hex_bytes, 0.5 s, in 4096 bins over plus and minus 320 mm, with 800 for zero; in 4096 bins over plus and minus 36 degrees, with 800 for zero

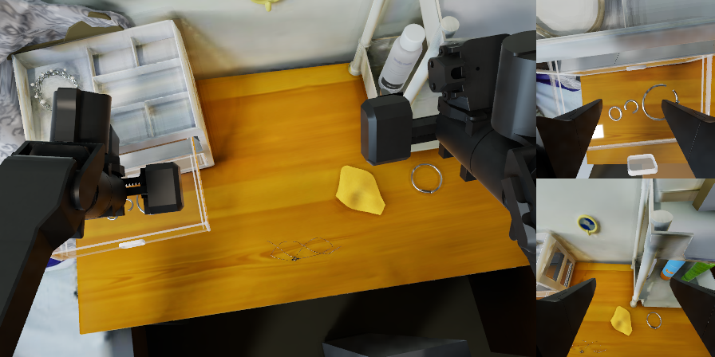R 169 467 241, -16 65 74, 98 2 20, 86. L -203 648 171, -3 97 23, 99 0 12, 69. Camera 754, 0 96 29, 100 0 0

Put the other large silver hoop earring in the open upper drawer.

80080080080080080000071A80C5EF8639E87DB2F4
